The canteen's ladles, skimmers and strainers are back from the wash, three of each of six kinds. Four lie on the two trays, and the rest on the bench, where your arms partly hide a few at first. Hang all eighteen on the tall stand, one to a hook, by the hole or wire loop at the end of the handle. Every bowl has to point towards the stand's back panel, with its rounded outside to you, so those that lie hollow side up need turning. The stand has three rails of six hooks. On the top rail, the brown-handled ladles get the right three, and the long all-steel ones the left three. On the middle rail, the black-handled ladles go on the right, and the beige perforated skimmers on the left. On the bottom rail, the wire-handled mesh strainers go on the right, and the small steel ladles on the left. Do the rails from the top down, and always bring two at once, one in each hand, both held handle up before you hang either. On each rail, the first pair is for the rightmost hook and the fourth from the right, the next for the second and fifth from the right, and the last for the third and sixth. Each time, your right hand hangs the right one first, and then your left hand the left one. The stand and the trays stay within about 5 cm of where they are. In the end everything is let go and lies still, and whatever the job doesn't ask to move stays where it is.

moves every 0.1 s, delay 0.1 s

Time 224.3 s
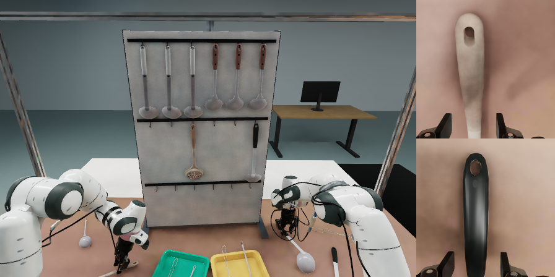C523 R614757514502599489598500520051e620628419 L388756454467591476557499418049e379605398

R498510508 L502514503
R498509508 L502513503
R498509508 L501513503
R498508507 L501513503
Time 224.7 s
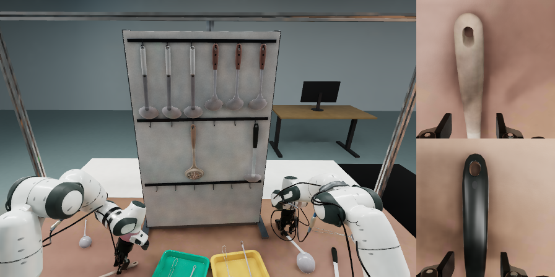C523 R614758514502599489598500520051e620629419 L388756454467591476558499418049e379606399

R498506506 L501512502
R499503505 L501509501
R499500505 L501505501
R499499504 L501500502
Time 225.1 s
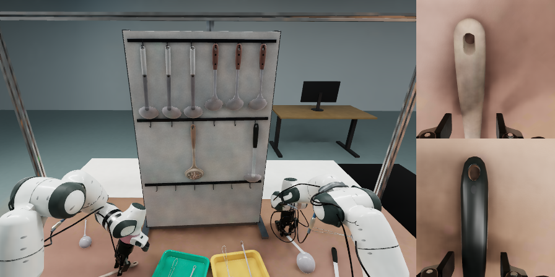C523 R614760515502599490598500520051e620630420 L389760454467591476559500419049e379607400

R499499502 L501497503
L501496503
R499500498 L500497502
R499500498 L500497500
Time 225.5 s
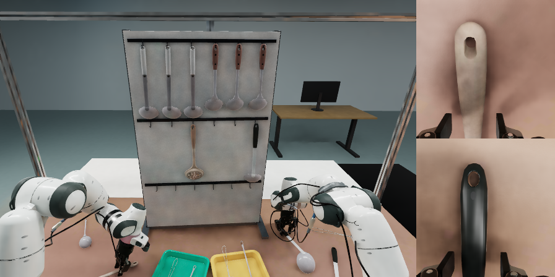C523 R614759516502600491598500520051e620630420 L389760455468592477559500419049e380607401

R500499498 L499498499
R500499498 L499498498
R500499498 L499498498
R500499498 L499498498
R500499498 L499498498
L499498498
L499498498
L500498499
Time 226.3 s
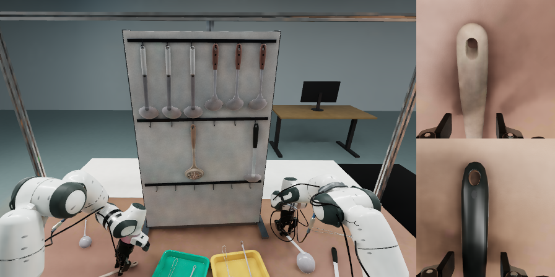C523 R613759516502600490598500520051e620631421 L389760455468592476559500419049e380607401

L500498499
hold
hold
R500499500500500500460 L500498500500501500460
R500500500500500500460 L500498500500501500460
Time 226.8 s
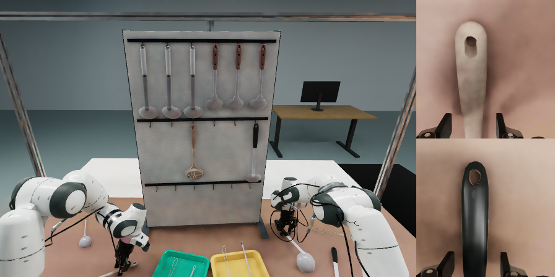C523 R613759516502599490598500520051e620631421 L389760455467591476559500419048e380607401

R500500500500500500460 L500498500500501500460
R500500499500500500464 L500498500500501500467
R500500499500500500476 L500499500500501500480
R500500499500500500476 L499499500500501500480
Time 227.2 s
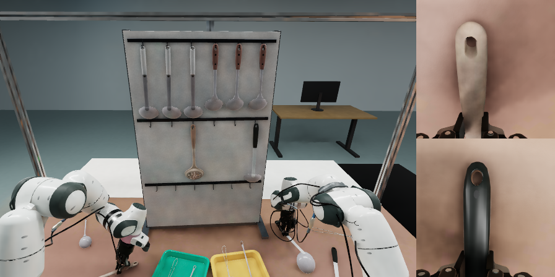C523 R613759516502600490598500520024e620630420 L389759455467591477558500419020e380607400

R500500499500500500476 L499499500500500500480
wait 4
R500488499 L500489499
R500476499 L500477499
R500465499 L500466499
R501456500 L502459499
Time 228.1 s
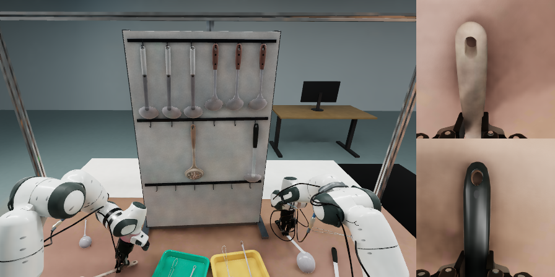C523 R613757516501599490598501520024e621629419 L387755456465591477558501418020e379605397

R501451499 L505457497
R502451499 L508459495499499497490
R503465499 L509473493499499497490
R504479498 L508486493499498497490
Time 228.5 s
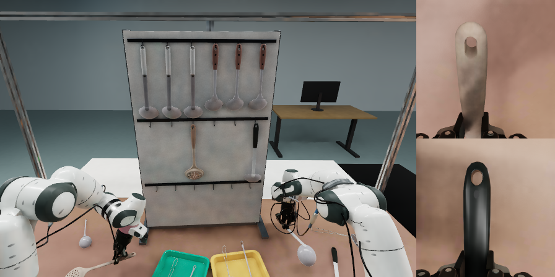C523 R612744516500600490598502520024e621625416 L387742457464591478557503418020e378601391

R505491499 L508498492499498497490
R505497498 L508504492498498497490
R505498498 L509505493498498496490
R505498499 L509504494498498496490
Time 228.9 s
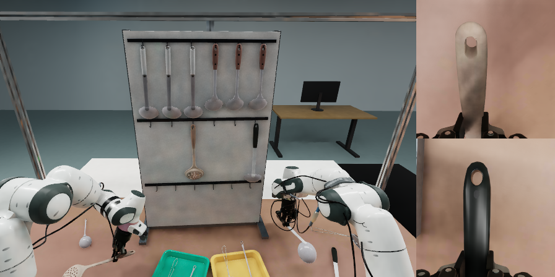C523 R612742516500600490598502520024e621623415 L387741456464591478557502418020e377600388

R505498499 L508503497499498497490
R505498499 L505503499
R504498499 L502502501
R503498499 L500502501
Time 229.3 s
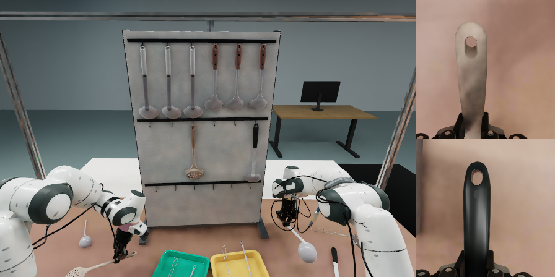C523 R613742516500599490598502520024e622623415 L389741454467591476558500418020e377600388

R502498499 L500502502
R501498499 L500502502
R501498499 L501502502
L501502502
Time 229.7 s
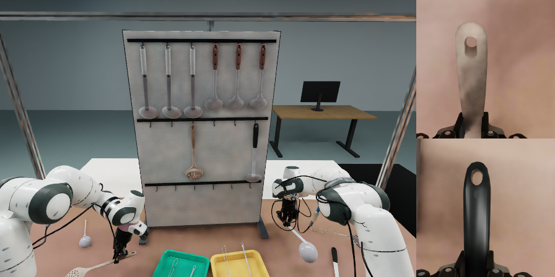C523 R614742516501599490598501521024e622623415 L388741455467591476558500419020e377600388

L501502501
L501502501
hold
hold
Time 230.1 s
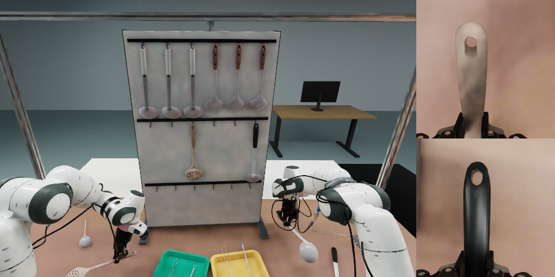C523 R614742516502599490598501520024e622623415 L389741455467592477558500419020e377600388

hold
hold
hold
R498485499 L501487502
R496470497502500500490 L502472504502500500490
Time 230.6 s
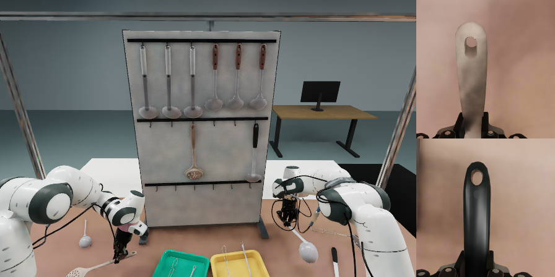C523 R614741516502599490598500520024e622621414 L389741455467592477558500419020e377599387

R489454490505500500490 L508456514506498501490
R482443483509500501490 L512441521511495502490
R472439471513500502490 L517434529516492504490
R466439464516501503490 L522433533520490505490
